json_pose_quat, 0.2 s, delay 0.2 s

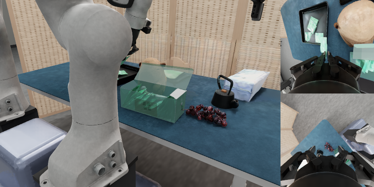R 305 -560 364, -1 1 -100, -73 69 1, 85. L 412 -5 177, 3 41 -91, -7 -91 -41, 7. Camera -301 -589 392, 76 52 -40, 56 -83 0
{"right": {"position": [0.305, -0.560, 0.364], "rotation": [0.001, 0.397, -0.918, -0.005], "gripper": 0.085}, "left": {"position": [0.412, -0.005, 0.177], "rotation": [0.211, -0.977, 0.039, -0.009], "gripper": 0.007}}

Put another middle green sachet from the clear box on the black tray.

{"left": {"position": [0.465, 0.029, 0.167], "rotation": [0.222, -0.974, 0.048, -0.012], "gripper": 0.000}}
